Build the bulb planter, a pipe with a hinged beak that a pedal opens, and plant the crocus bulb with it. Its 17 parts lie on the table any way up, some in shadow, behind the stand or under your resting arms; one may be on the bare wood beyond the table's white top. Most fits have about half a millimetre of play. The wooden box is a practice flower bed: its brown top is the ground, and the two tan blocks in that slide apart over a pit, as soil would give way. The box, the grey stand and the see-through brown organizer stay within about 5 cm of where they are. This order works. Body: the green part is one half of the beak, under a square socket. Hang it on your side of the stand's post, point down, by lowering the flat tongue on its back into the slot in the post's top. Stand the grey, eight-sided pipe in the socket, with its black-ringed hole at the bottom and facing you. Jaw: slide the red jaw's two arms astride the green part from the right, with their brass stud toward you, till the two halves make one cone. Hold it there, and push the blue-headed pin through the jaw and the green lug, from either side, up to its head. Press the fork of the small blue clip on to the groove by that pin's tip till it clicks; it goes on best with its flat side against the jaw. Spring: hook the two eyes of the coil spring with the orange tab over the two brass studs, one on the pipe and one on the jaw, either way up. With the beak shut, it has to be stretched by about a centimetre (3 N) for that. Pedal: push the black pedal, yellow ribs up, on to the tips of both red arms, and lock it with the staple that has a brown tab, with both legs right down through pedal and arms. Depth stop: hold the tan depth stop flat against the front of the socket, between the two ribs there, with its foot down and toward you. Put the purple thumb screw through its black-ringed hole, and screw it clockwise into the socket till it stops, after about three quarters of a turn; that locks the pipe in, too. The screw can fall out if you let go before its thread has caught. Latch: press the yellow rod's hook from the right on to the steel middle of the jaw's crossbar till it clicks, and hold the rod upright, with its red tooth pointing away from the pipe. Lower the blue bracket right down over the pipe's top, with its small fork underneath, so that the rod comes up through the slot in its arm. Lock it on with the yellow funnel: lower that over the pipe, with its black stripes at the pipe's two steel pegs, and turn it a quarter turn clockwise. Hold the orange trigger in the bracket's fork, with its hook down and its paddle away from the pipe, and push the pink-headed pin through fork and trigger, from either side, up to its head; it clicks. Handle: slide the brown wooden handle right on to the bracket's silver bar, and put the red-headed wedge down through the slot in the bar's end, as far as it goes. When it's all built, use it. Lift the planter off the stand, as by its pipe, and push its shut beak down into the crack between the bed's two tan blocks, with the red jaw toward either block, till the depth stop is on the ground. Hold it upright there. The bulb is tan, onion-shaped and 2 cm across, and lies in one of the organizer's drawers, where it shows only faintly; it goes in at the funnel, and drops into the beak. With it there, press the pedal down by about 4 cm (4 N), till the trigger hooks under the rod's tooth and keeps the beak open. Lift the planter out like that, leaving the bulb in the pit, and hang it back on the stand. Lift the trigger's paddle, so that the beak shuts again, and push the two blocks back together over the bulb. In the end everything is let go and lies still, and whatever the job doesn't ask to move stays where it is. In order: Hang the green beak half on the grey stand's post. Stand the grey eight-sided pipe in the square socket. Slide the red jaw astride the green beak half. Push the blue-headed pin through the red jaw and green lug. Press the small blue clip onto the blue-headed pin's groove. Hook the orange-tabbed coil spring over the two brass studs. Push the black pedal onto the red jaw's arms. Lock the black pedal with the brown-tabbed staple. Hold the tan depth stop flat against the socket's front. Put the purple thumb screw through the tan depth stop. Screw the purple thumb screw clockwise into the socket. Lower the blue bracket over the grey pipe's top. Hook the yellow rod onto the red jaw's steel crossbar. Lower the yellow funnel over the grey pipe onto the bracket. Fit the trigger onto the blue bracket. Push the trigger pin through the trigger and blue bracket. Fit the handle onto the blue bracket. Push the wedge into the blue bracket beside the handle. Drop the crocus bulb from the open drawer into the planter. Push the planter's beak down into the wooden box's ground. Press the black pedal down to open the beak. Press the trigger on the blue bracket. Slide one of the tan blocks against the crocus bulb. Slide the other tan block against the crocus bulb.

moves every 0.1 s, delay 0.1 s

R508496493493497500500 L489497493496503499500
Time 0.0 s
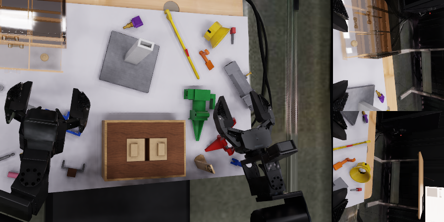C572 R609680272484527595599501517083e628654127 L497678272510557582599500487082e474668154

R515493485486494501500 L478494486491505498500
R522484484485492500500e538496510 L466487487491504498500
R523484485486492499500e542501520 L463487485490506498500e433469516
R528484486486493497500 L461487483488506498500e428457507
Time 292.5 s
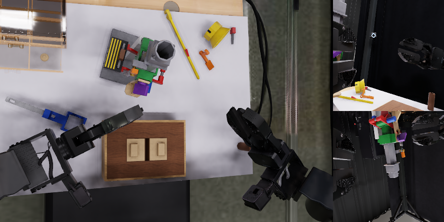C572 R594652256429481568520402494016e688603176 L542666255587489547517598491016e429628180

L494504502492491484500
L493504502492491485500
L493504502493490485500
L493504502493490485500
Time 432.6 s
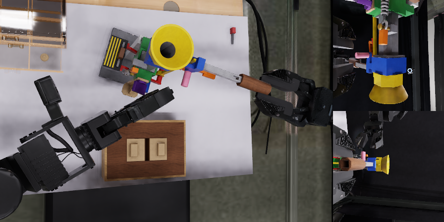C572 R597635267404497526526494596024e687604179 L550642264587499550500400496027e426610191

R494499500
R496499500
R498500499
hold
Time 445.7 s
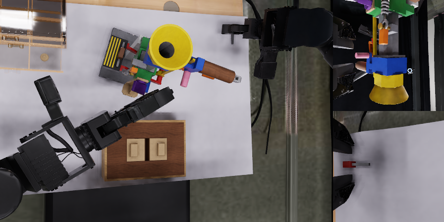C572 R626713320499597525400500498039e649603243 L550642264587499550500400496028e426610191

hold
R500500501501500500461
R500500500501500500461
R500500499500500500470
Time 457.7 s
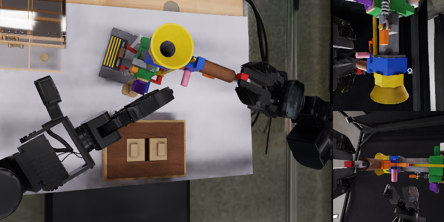C572 R583628271409468525473504404012e682608205 L550642264587499550500400496028e426610191

R498507499
R498506499
R498506499
R498506499
R498506499
R498506499
R498506499
R498506499
R498506499
R498506499
R498506499498499499516
R498506499498499499516
R498505500499500499514
R500501501500500500506
hold
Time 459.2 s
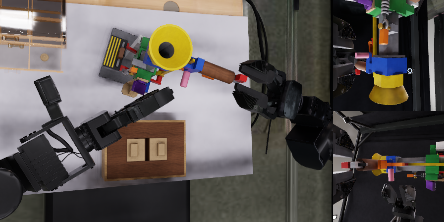C572 R582630270408469524473503404026e682608205 L550642264587499550500400496028e426610191

hold
hold
hold
R508498498501501500500
R515497496502501501500
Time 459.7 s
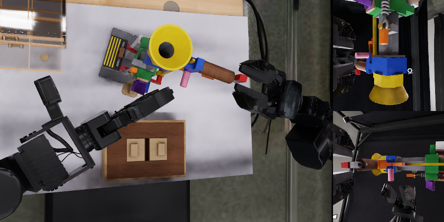C572 R583630270408469524473503404026e682608204 L550642264587499550500400496028e426610191

R512497498
R510501499
R511504497
R512505498
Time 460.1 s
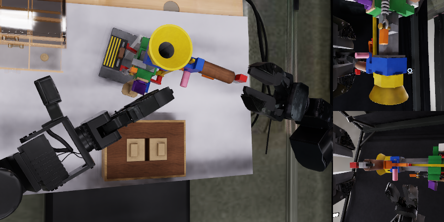C572 R588629269408468524473505404026e683608202 L550642264587499550500400496028e426610191

R509504498
R508503499
R508503498
R508503498
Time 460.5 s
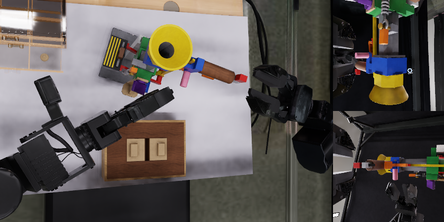C572 R591630268408468524473505404026e683608200 L550642264587499550500400496028e426610191

R508503498
R505502499
R502502500
hold
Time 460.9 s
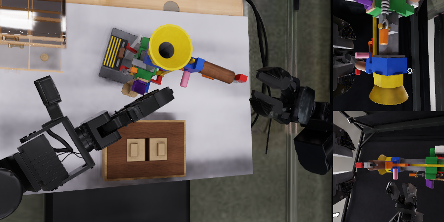C572 R592631268408468524473504404026e684608199 L550642264587499550500400496028e426610191

hold
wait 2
L492505500498503507500
L485510500495506514500
L477509504495505517500
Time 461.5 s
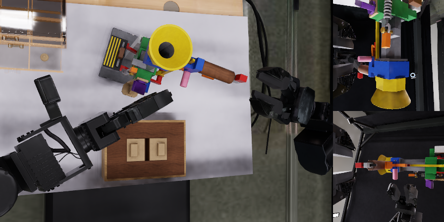C572 R593631268408468525473504404026e684608199 L548645262589510545510401501028e425608188

L477507503496505517500
L476510504496505517500
L476511505496505517500
L475513505496504517500
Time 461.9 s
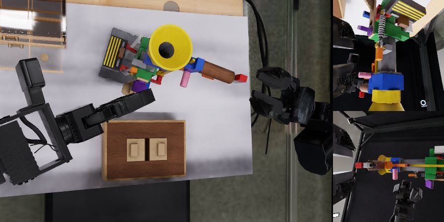C572 R593631268408468525473504404026e684608199 L538651262586535536535407507028e424605184

L475513504496504517500
L475515505496504517500
L476516507496504517500
L477517509496504518500
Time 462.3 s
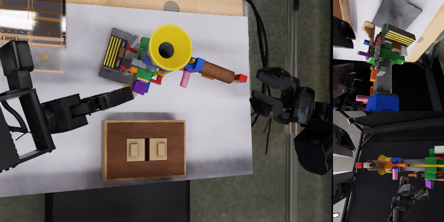C572 R593631268408468525473504404026e684608199 L528658263576559528558419511028e424603186

L477517511496504518500
L478517513497504517500
L477518514497504517500
L477519514497504518500
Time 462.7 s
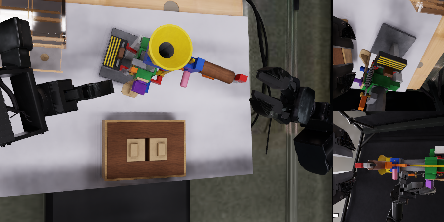C572 R593631268408468525473504404026e684608199 L518667267559578520578438512028e426603195

L477518514497504518500
L477519514498504518500
L476520514498504518500
L476521514498504519500
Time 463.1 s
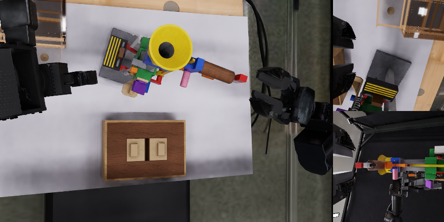C572 R593631268408468525473504404026e684608199 L507675273538592514592461509028e430602205

L476520514498504518500
L486512508499503511500
L487510507499502510500
L485512508498502511500
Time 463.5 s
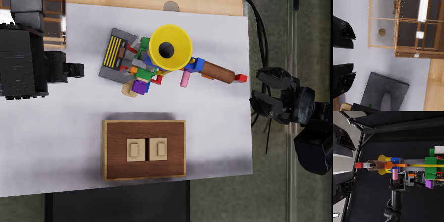C572 R593631268408468525473504404026e684608199 L500680276519598510598480506028e434601213

L485512508499502511500
L491508505499502507500
L493506504499502506500
L492506505500501506500
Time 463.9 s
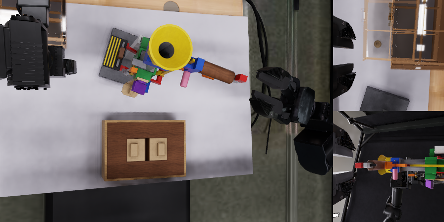C572 R593631268408468525473504404026e684608199 L495684279508599508600491504028e436602217

L492506504500501506500e505505506
L493505503499501505500
L496505503499501504500
L495504503500501504500
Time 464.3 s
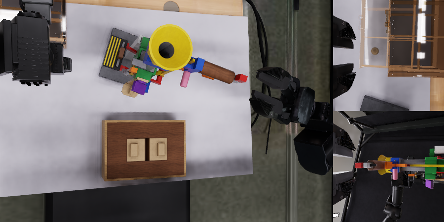C572 R593631268408468525473504404026e684608199 L492686280501600507600499503028e438602220

L494505502500501504500
L495505502499501504500
L497504501
L500502500
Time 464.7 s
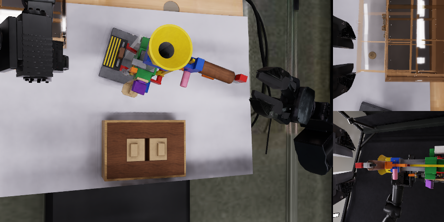C572 R593631268408468525473504404026e684608199 L490687281497600507600503502028e439603222

hold
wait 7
L498507508498500496494
L497512514497500493494
L496510512498499495495
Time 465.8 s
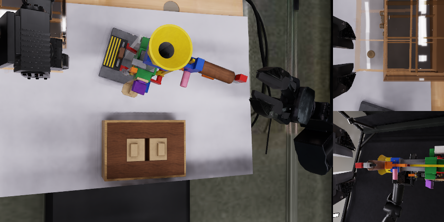C572 R593631268408468525473504404026e684608199 L490690284502600504600498501024e441603223

L498508510499500496500
L500508510499501496500
L498508510499500496500
L499506508499500497500
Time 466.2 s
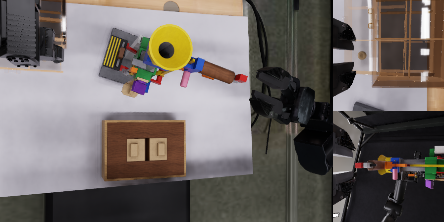C572 R593631268408468525473504404026e684608199 L489693287508600502600492501022e443605226

L499506504
L501506502
L502507501
L501507501
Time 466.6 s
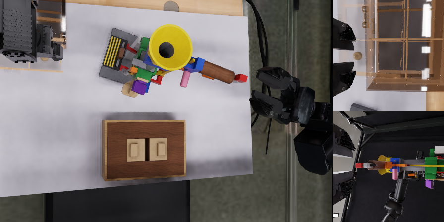C572 R593631268408468525473504404026e684608199 L489696288508600501600492501022e444606227

L501507501
L501504501
hold
hold
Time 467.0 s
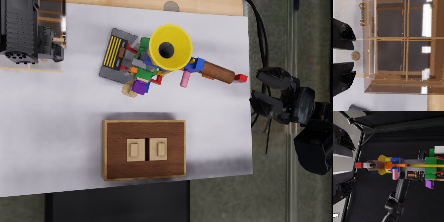C572 R593631268408468525473504404026e684608199 L489698288508600501600492502022e445607228

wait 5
L500503501
L500506501
L500506501
L500505501
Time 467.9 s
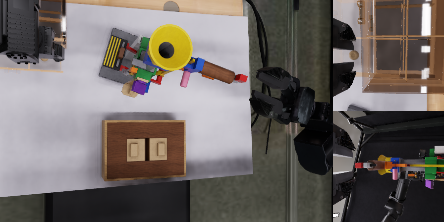C572 R593631268408468525473504404026e684608199 L490700288509600502600491501022e445607228

L500506501
L499506500
L499506500
L499504500
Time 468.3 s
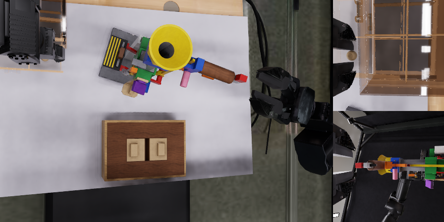C572 R593631268408468525473504404026e684608199 L490702288509600502600491501022e446608228

hold
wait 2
L500501500500500500495
L500501500500500500495
L500501500500500500490
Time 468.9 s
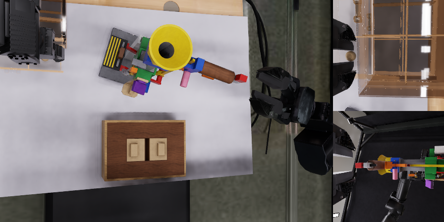C572 R593631268408468525473504404026e684608199 L490702289509600502600491501019e446608228

L500500500500500500491
L500500500500500500491
L500500500500500500495
L500500500500500500495
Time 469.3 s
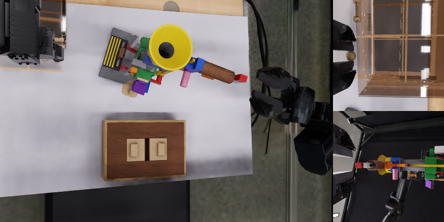C572 R593631268408468525473504404026e684608199 L490702289509600502600491501019e446608228

L500500500500500500495
L500500500500500500505
L500500500
L499500500
L499495500
L500489500
L499482501
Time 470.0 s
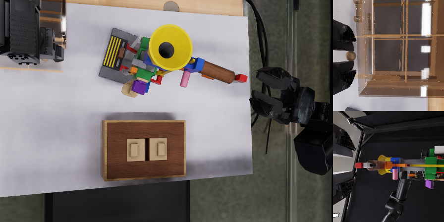C572 R593631268408468525473504404026e684608199 L490701288509600502600491501019e445608228

L498478502
L497475501502503498500
L497474499503505497500
L495476496504510495500
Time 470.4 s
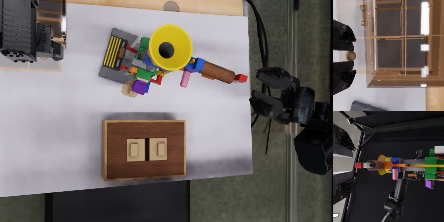C572 R593631268408468525473504404026e684608199 L489692288511599503599489497019e443605226

L495479493505515493500
L492480491505516493500
L492478490505516493500
L491476490505516493500
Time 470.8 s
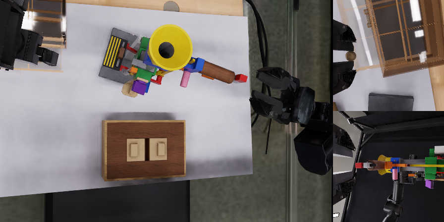C572 R593631268408468525473504404026e684608199 L488685284522597505594480474019e439603221

L491476491505516493500
L491475491505516494500
L491473490504516494500e490486485
L490470489503516495500e489482484
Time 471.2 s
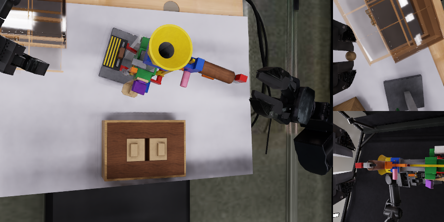C572 R593631268408468525473504404026e684608199 L486675279534594503583471452019e435601216

L486468489504517496500
L490480494503510498500
L495493499502503501500
hold
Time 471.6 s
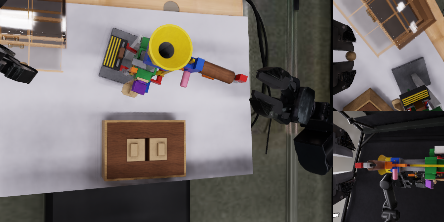C572 R593631268408468525473504404026e684608199 L482668276538593501574470439019e433597211

hold
hold
hold
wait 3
R505502491497503494531
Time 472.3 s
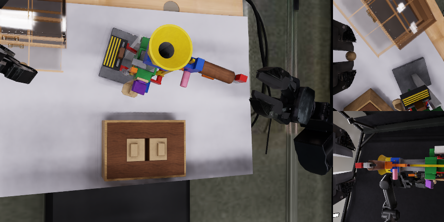C572 R593631268408468525473504404026e684608196 L482667276537593501574471439019e433597211

R510504482495505488531
R501511489497506491524
R485518500501505496510
R482521501
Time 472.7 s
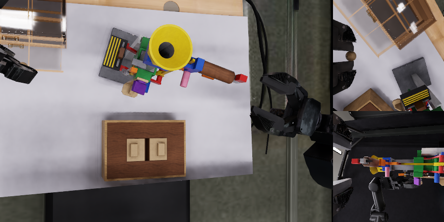C572 R592636264407481532466505406055e686607189 L482667276537593501574471439019e433597211

R482521506
R477519513500500501500
R474518514501499502500
R474517514501498502500
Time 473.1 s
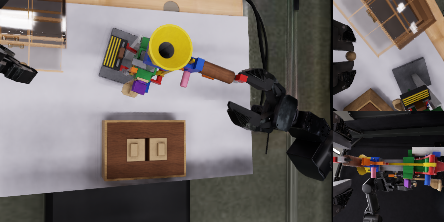C572 R583644268408479533466505406056e682610203 L482667276537593501574471439019e433597211

R472515515
R473512515500499501500
R471508513500498502500
R470505513500498502500
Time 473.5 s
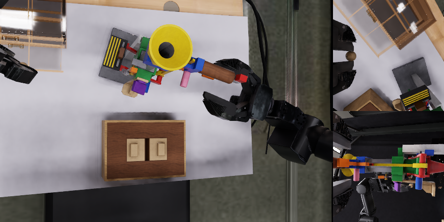C572 R571649273407477530468504405056e674615217 L482667276537593501574471439019e433597211

R471503511500498502500
R483502508
R486501506500499501500
R486500506
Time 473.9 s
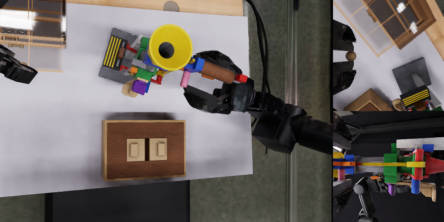C572 R562650277407475528470503405056e668619224 L482667276537593501574471439019e433597211

R484499505500499501500
R488499504
R490499503
R492499503500499501500
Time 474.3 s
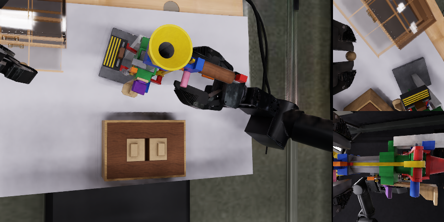C572 R557649278407474528471503404056e665620227 L482667276537593501574471439019e433597211

R492499502
R493499503
R494499503
R494500502
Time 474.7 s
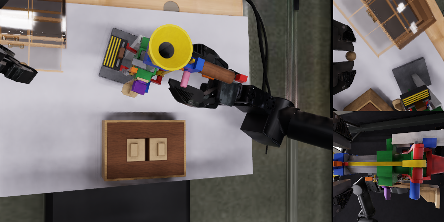C572 R554649279407474526472503404056e663621228 L482667276537593501574471439019e433597211

R497500501
hold
hold
hold
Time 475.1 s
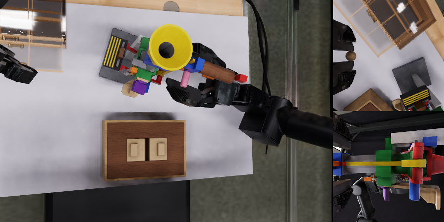C572 R553649279407474526472503404056e662621229 L482667276537593501574471439019e433597211

R491498503
R483495506
R484494504
R488494504
R489496503
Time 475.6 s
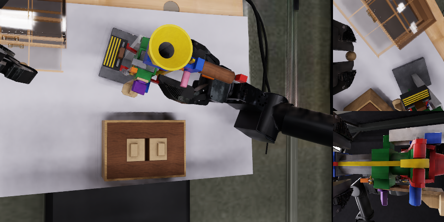C572 R548648280407474527472502404056e660621231 L482667276537593501574471439019e433597211

R489495503
R491496503
R493496502
R494496503
